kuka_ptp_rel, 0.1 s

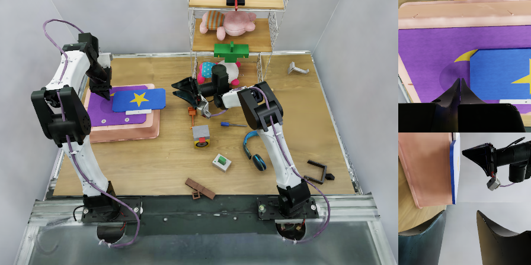R joints 25 147 95 50 -80 -94, 454 87 108, -26 96 0, -2 0 100, 44. L joints 5 118 106 -62 0 4, 425 355 120, 26 3 -96, 4 -100 -2, 0. Camera -167 -19 861, 49 2 -87, -1 -100 -2

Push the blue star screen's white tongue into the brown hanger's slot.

R: PTP_REL {A1 0.01, A2 0.03, A3 0.10, A4 -0.25, A5 0.01, A6 -0.22}
R: GRIP(43.7)
L: PTP_REL {A1 -0.01, A2 -0.09, A3 0.48, A4 -0.60, A5 0.00, A6 0.00}
